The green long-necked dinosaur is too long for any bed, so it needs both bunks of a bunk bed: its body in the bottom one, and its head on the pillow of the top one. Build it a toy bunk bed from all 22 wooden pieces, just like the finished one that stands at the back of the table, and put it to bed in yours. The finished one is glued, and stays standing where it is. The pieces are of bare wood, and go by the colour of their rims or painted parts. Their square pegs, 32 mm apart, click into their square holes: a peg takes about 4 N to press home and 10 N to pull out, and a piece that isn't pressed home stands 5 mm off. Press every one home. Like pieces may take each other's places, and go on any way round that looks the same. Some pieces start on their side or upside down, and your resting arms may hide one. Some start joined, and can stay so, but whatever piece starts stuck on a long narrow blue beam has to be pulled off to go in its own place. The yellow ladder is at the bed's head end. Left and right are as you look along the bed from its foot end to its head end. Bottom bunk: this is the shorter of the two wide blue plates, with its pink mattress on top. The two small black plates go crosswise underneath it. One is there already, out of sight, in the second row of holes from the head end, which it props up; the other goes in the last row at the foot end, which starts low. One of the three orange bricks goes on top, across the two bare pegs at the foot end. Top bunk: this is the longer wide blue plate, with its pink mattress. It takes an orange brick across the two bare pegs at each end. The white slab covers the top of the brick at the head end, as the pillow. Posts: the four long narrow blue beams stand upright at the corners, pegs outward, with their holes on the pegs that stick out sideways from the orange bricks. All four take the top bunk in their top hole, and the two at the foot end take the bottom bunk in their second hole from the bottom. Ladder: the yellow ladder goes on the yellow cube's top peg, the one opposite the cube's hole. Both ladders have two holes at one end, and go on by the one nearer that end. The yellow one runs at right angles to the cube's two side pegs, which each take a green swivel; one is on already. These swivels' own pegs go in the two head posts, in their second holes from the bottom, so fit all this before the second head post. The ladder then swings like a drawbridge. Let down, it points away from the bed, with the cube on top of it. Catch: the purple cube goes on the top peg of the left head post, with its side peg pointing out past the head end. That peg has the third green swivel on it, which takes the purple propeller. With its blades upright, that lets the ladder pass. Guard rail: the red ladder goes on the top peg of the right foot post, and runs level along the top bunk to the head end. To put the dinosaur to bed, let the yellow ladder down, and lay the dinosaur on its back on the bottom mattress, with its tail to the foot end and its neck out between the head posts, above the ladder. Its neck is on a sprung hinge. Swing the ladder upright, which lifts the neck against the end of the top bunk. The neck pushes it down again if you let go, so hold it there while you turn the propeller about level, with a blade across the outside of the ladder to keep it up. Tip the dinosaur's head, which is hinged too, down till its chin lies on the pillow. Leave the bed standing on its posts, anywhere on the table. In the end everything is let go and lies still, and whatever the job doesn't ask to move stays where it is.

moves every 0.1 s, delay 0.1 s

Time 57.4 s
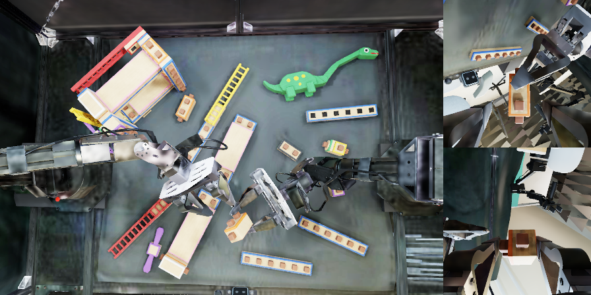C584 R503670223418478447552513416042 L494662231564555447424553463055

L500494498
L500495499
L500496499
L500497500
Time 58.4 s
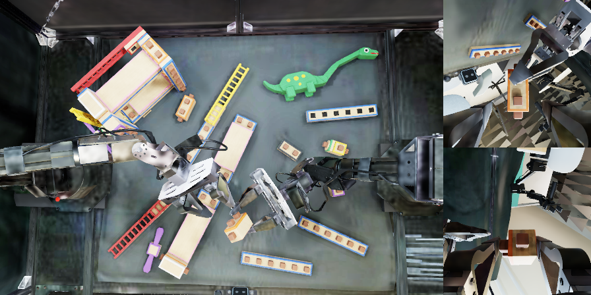C584 R503670223418478447552513416042 L494660231565554447424554464055

L510510491
L510510491
L510511493
L509511493
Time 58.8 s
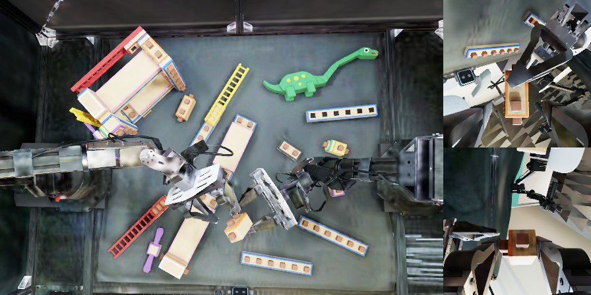C584 R503670223418478447552513416042 L498663227565554447425555464055

L507510494
L505507496
L505507497
L505508496
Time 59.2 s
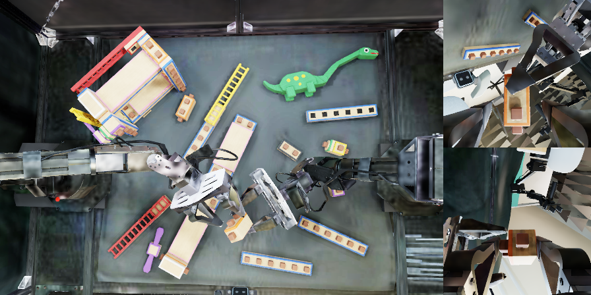C584 R503670223418478447552513416042 L500664226565554447425555464055

L506509495
L506508495
L504506497
L502505499
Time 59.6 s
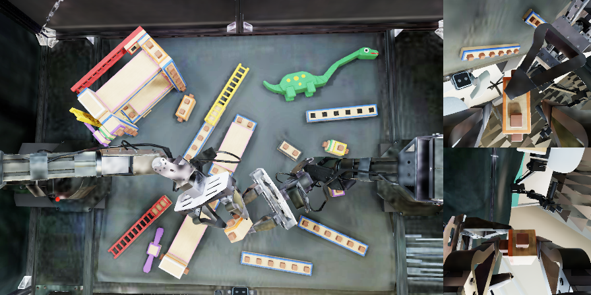C584 R503670223418478447552513416042 L501666224565554447425555464055

L501505500
L501504501
L500503501
hold
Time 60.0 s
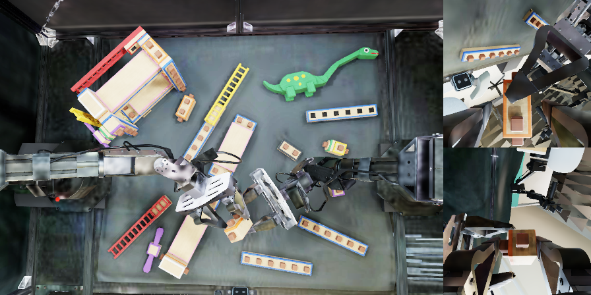C584 R503670223418478447552513416042 L502666224565554447424555464055

L500502500499501501460
L499501500499501501460
L500499500500500500460
L500500500500500500470
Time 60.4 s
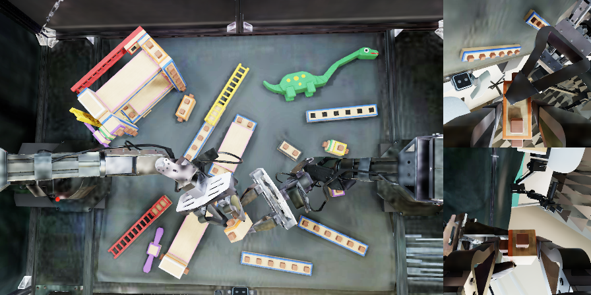C584 R502670223418478447552513415042 L502667224565554446424554464031

L499500500500500500470
L499500500500500500470
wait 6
R500500500500500500520
R500499500500500500520
R500500500500500500517
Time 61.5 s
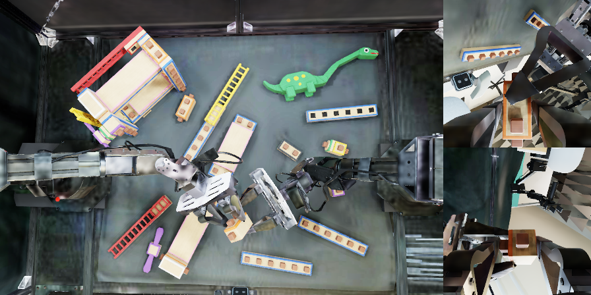C584 R502670223418478447552513415058 L502667224564554446424554464031

hold
hold
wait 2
R508502506
R515504510
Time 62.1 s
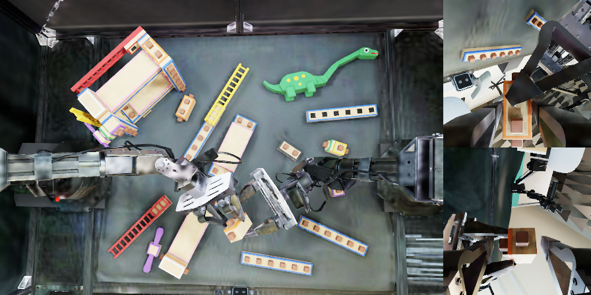C584 R503669223419478446552513416060 L502667224564554446424554464031

R518505512
R512504509
R510504506
R510504504
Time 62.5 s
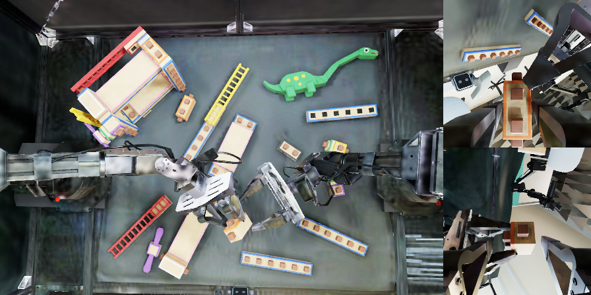C584 R507670226418478447552513415060 L502667224564554446424554464031

R510504504
R510504505
R509504505
R509504505
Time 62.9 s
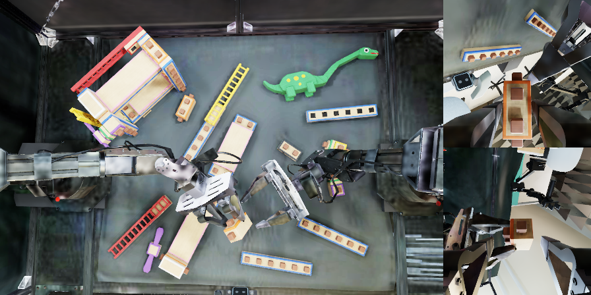C584 R510671228419477447552514416060 L502667224564554446424554464031

R509503504
R506503503
R504503502
R502502500
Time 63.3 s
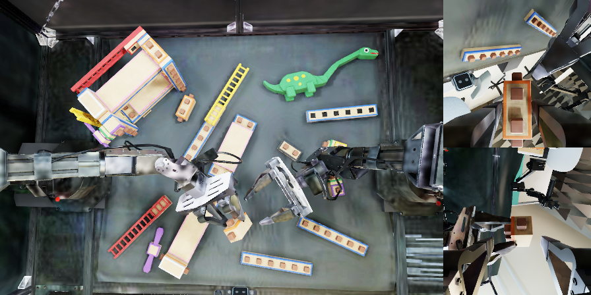C584 R512671229419477447552514416060 L502667224564554446424554464031

R502502500
R502503499
R502503499
R501502500
hold
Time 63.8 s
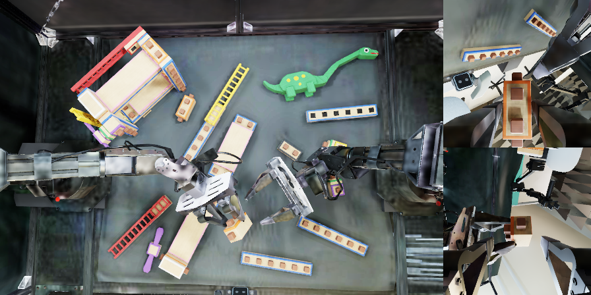C584 R512672229419478446552513416060 L502667224564554446424554464031

hold
R502495514503506500500 L497502502506505496490
R503488528506513501500 L493505504511510493490
R502489525505511501500 L494505504509508494490
R501484524505512501500 L494505506509507495490
R502478525507514501500 L494506507511508494490
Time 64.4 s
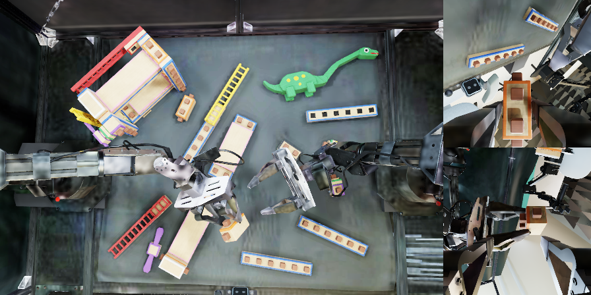C584 R513668237413480456541520411060 L499668224563556445425563479031

R502478523506513501500 L494505506510507494490
R503474522505513501500 L494506507509507494490
R504469520504514501500 L494506507510508494490
R505465520505515501500 L494506508511508494490
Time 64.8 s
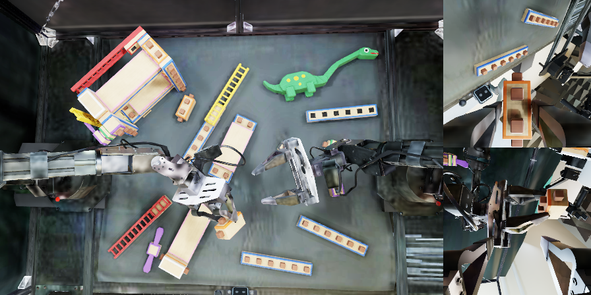C584 R514658245407481469526527407060 L497670225561558446429570495031

R507465518502514501500 L494505507510508494490
R509464514500512502500 L494505506510508494490
R511462511499511502500 L494506507510508494490
R508474506499507501500 L496505506507506496490
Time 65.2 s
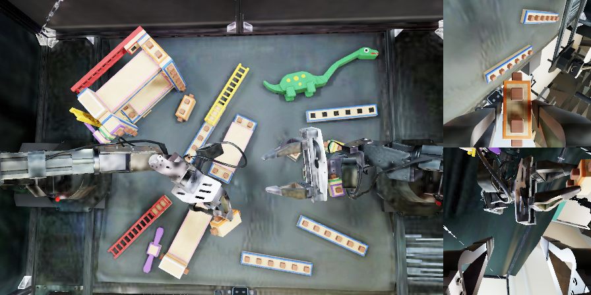C584 R517646250404479482511531406060 L495672226560559446434575509031

R510475505497507501500 L496505505507506496490
R514473505496507501500 L495506506509507495490
R518467506494508501500 L495506506510508494490
R513477504495506501500 L496504505507506496490
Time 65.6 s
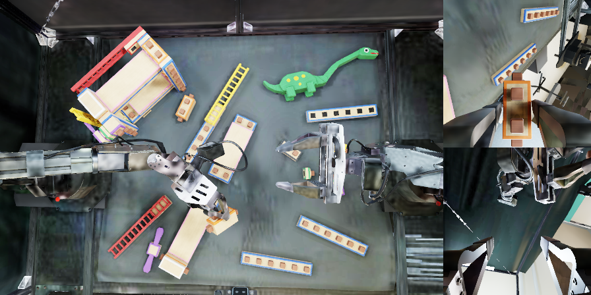C584 R522636253403476492501529404060 L493673227559561447440577523031

R515480503493505501500 L496505506507506496490
R520479503492504501500 L496506506508507495490
R525474503491505501500 L495507506510508494490
R517482502492503500500 L496505506507505496490
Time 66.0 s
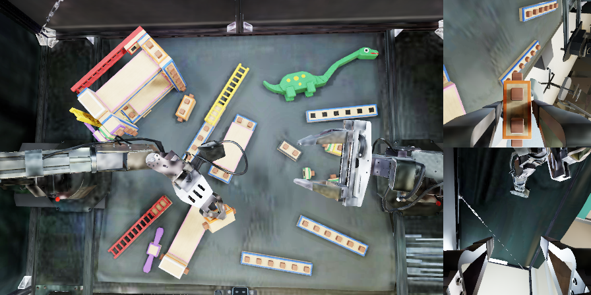C584 R531625255404473502492522403060 L491675228557563447449578537031

R519487499490501499500 L496505506508506496490
R525487497488500499500 L496506506509507495490
R531484496486499500500 L496506507511508494490
R517501483487494496500 L495508507512510493490
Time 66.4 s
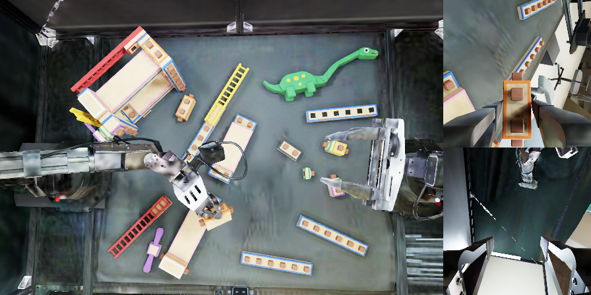C584 R541618255404472507490510401060 L489677228556565448458576549031

R503517473488489493500 L494508507514512492490
R495520473492489493500 L496507506510509494490
R494512485495494495500 L496508506511509494490
R494506495497498497500 L495509507513511493490
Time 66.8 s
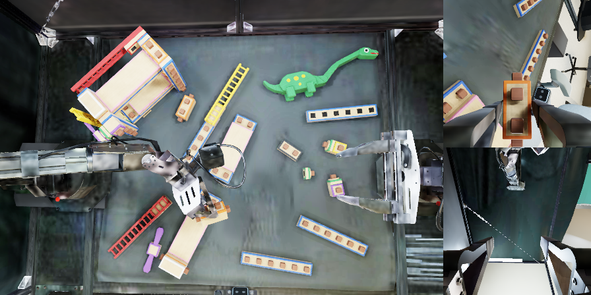C584 R543622248403478500500500400060 L487679230555567450472571564031

R495504497 L494510507516513492490
R495503498 L494510507516514491490
R495502497 L494510506516514491490
R495503497 L495510505516514491490
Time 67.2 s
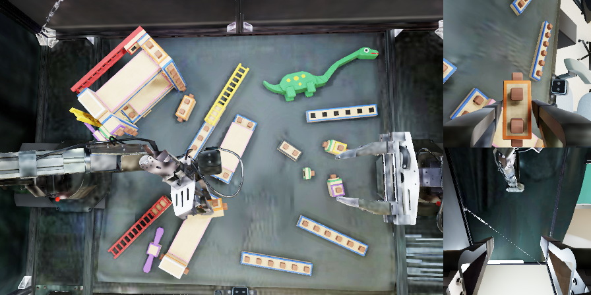C584 R543622248402478501500499400060 L485682232554570454491560580031

R495502498 L495509505516514492490
R496500499 L495509504516515492490
R498498500 L495509504516515492490
R499496500 L496509504516515492490
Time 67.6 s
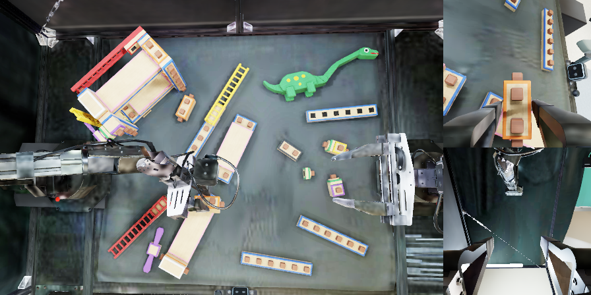C584 R542624247402480500500499400060 L483685234554573457510545589031

R500496500 L496509503516516492490
L496510503516516492490
L496511504516515493490
L496512504516515493490
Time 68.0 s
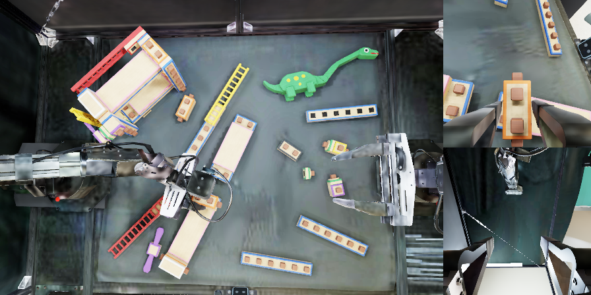C584 R542623247402480500500499400060 L482688235553576461531525592031

L497514503513513494490
L497516502509509496490
L498516501506506498490
L498515500504504499490
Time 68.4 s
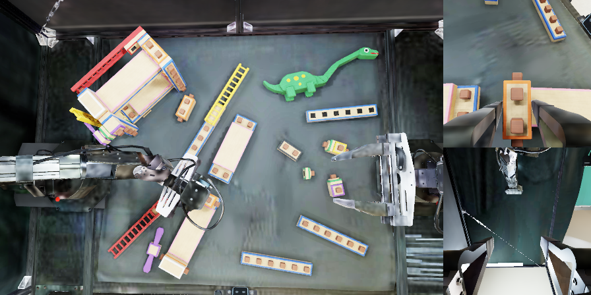C584 R542623247402480500500499400060 L481692236553577465547508588031

L499513500
L499513500
L499514500
L499514500
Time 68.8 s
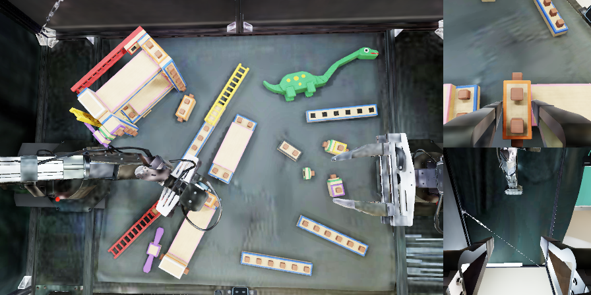C584 R542623247402480500500499400060 L480694236554577465549505587031

L499513500
L499510500
L499507500
L499506500
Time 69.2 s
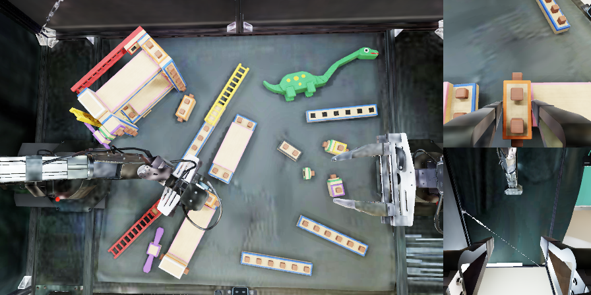C584 R542623247402480500500499400060 L481696236554577465549505587031

L499505500
L499505500
L499505500
L499504500
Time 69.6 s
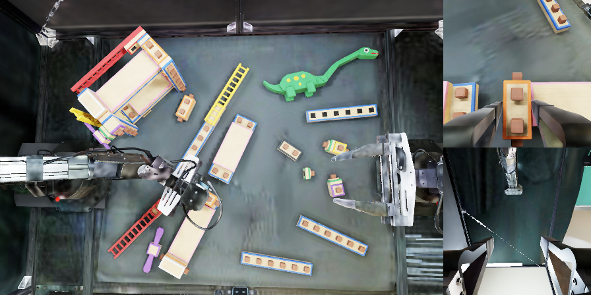C584 R542623247402480500500499400060 L480697237553577465549505587031

L499503500
hold
hold
hold
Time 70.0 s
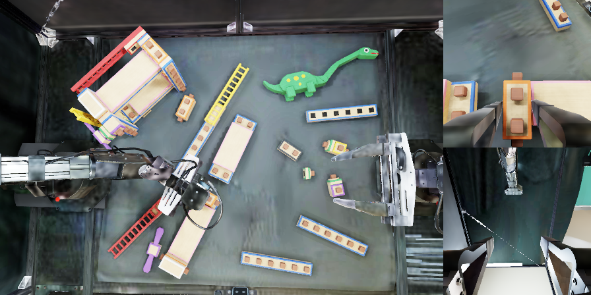C584 R542623247402480500500499400060 L480697237553577465549506587031

hold
L500503499
L500505499
L501506498
L501507498500500501490
L500504498
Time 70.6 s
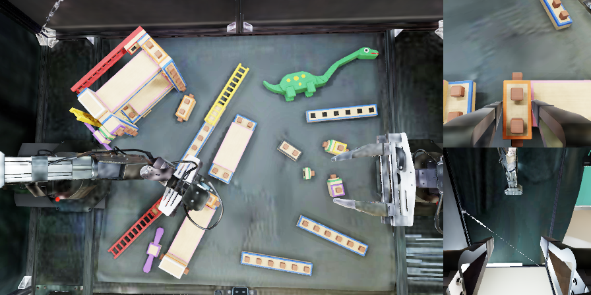C584 R542623247402480500500499400060 L480699236552578465549506587031

L499502497
L499500497
L498500496
L497501495
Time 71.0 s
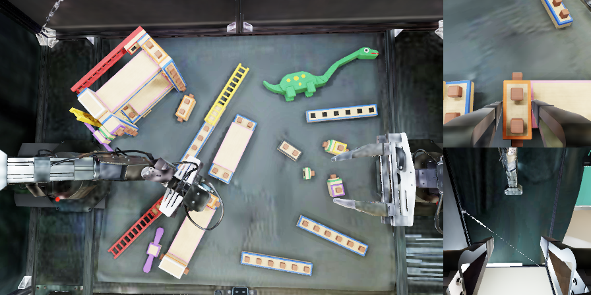C584 R542623247402480500500499400060 L480700236552578465549506587031

L496501494
L496500494
L496500494
L496501495
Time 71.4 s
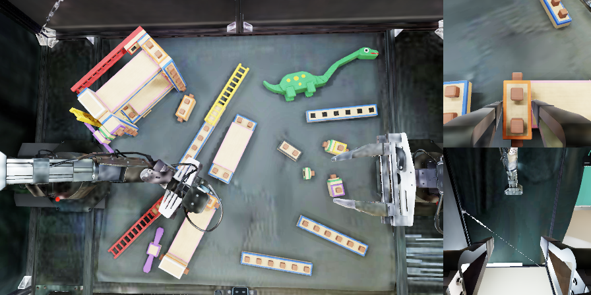C584 R542623247402480500500499400060 L480700235553578466548505587031

L496501494
L496501495
L496501495
L497501494
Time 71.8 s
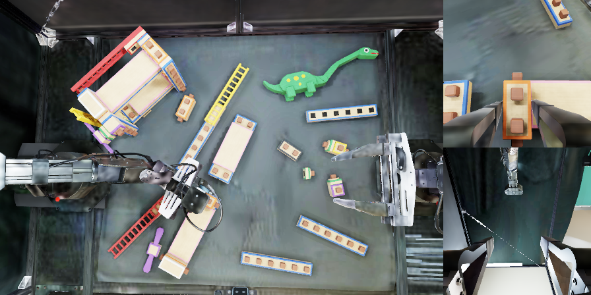C584 R542623247402480500500499400060 L480700235553578466548505588031

L496502494
L497500495
L497501495
L498501497
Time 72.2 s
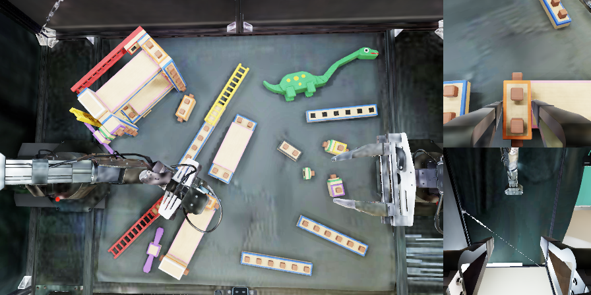C584 R542623247402480500500499400060 L480700234553578466548505587031

L498501497
L498501498
hold
hold
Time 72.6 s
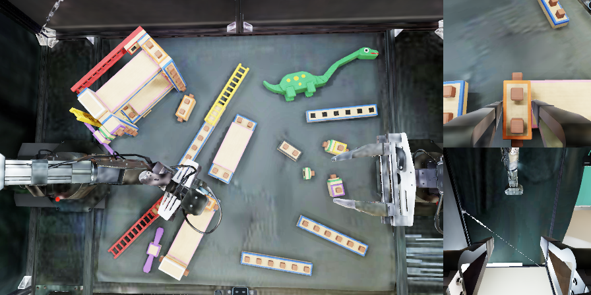C584 R542623247402480500500499400060 L479700234553578466549506587031

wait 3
L500500499
L501500498
L503500498
L504500497
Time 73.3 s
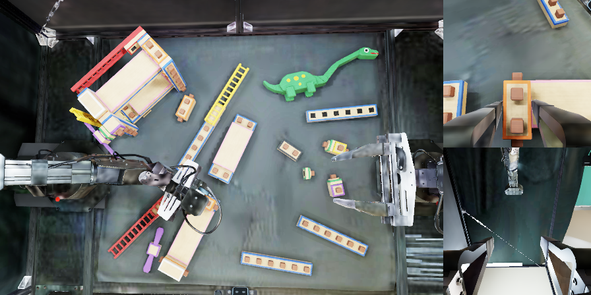C584 R542623247402480500500499400060 L479700234552578466548506587031

L505499497
L506498497
L506498497
L507498498
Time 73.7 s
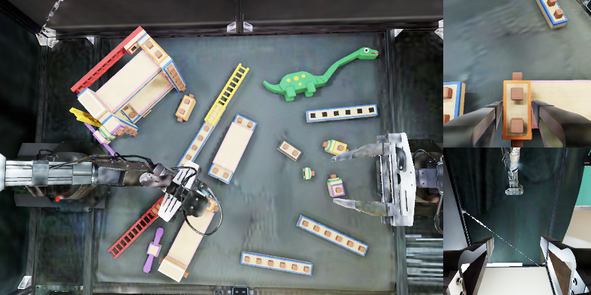C584 R542623247402480500500499400060 L480700233552578465549506587031

L507498499501501498490
L506499499502501498490
L505499499503501498490
L505500499503501498490
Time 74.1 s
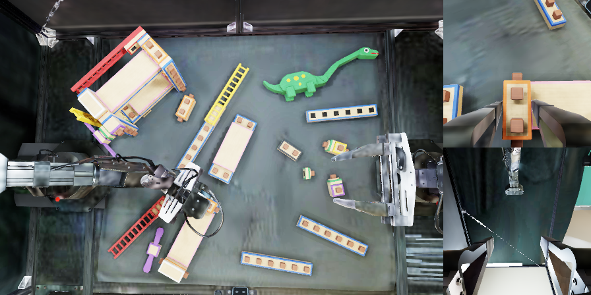C584 R542623247402480500500499400060 L480700232552578466550505587031

L505500499504501499490
L505501499505501501490
L504502499507501502490
L504502500508502503490
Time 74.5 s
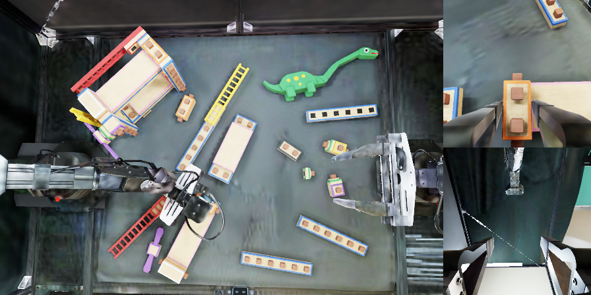C584 R542623247402480500500499400060 L481700231551580469549503587031

L504503500507502504490
L503504501506501504490
L504504502505500505490
L503505502505500505490
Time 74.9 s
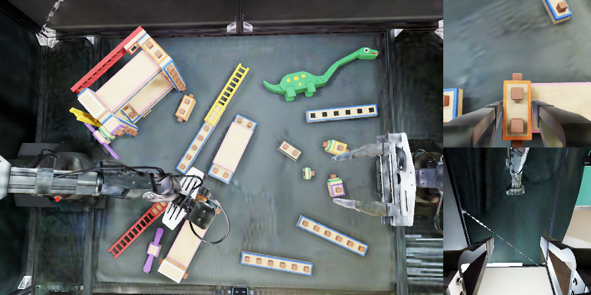C584 R542623247402480500500499400060 L481701231547584474549500587031

L503504503504500503490
L503501504502498500490
L504499504
L504500504
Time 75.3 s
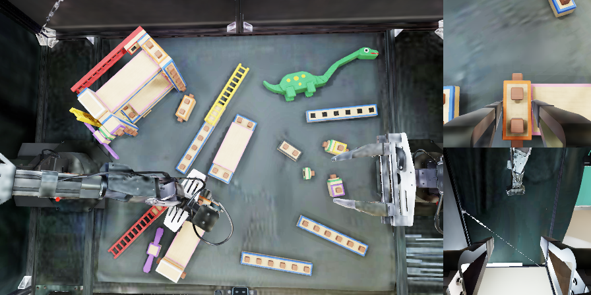C584 R542623247402480500500499400060 L481702230543587476548500588031

L503500504
L503500504
L503500504
L503500504
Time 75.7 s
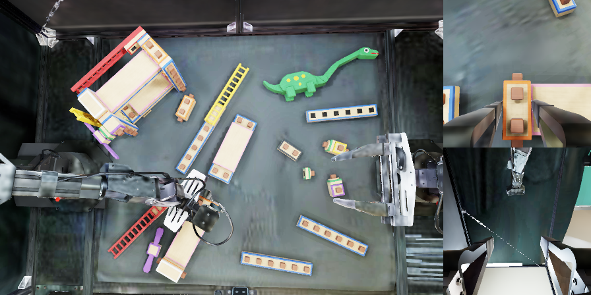C584 R542623247402480500500499400060 L481702230543587477548500588031

L503500504
L503500504
L503500504
L495510503501500503490
L487518501501501507490
L487518502501501506490
L485521502503501507490
L482524502505502507490
L483523502504502509490
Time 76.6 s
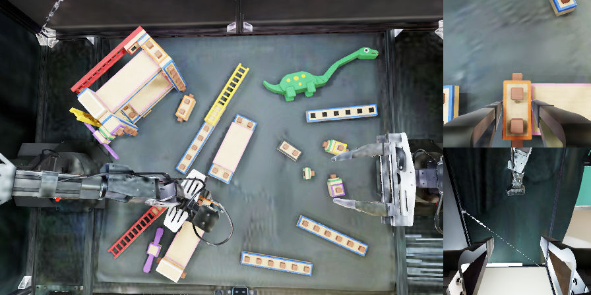C584 R542623247402480500500499400060 L480703230543588478548499588031

L485521502502502511490
L487518502498501510490
L486518502496501508490
L486518502497501504490
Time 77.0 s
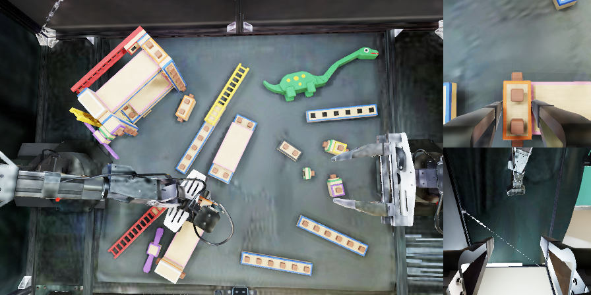C584 R542623247402480500500499400060 L480703231540589476549501587031

L486518502500500502490
L487517502503500503490
L487517502505501506490
L487517502503501507490
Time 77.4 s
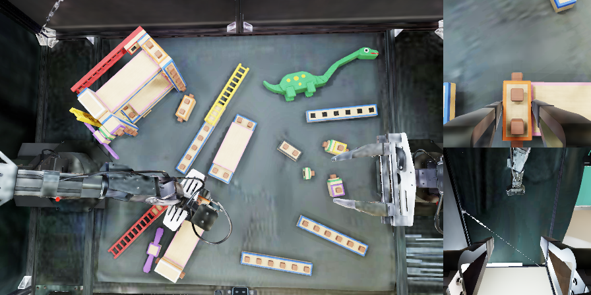C584 R542623247402480500500499400060 L480704230542588477548500588031

L487517502501502507490
L497506501500501503490
L506496500499499498490
L506496500
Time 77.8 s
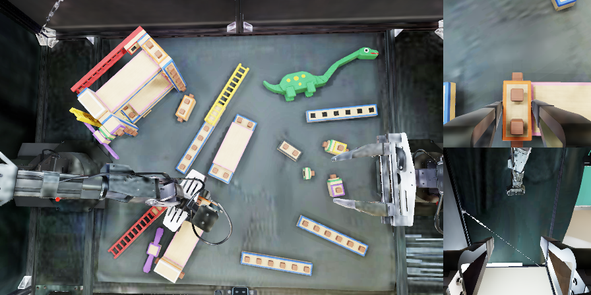C584 R542623247402480500500499400060 L480704230542588477548500588031

L504498500
L503499500
L503499500
L503499500
L503499500
L503499500
L503499500
L503499500500500499524
L503499500500500499524
L503499500500500499520
L505497504
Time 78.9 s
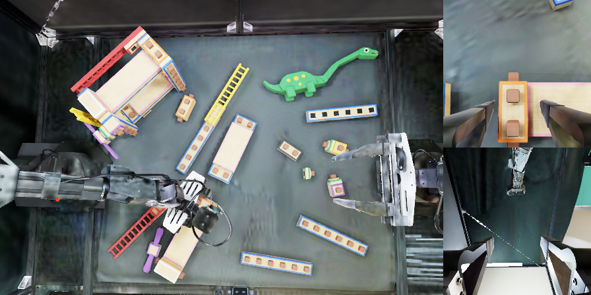C584 R542623247402480500500499400060 L479704229541588476549501587052

L505497505
L504497504
L504497504
L500489505
